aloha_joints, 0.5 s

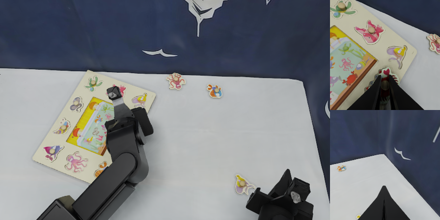R joints 28 4 14 -131 13 -37 31, 275 -259 149, 87 -41 -26, -43 -91 0, 0. L joints 15 -4 -40 94 17 60 -50, 456 76 31, 70 4 -71, 28 -93 23, 12. Camera 96 -21 747, 47 1 -88, 3 -100 0
[0.263, -0.062, -0.698, 1.642, 0.293, 1.042, -0.870, 0.12, 0.485, 0.071, 0.241, -2.278, 0.225, -0.651, 0.534, 0.00]

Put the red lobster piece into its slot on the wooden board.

[0.245, -0.077, -0.684, 1.654, 0.315, 1.024, -0.850, 0.00, 0.485, 0.071, 0.241, -2.278, 0.225, -0.651, 0.534, 0.00]
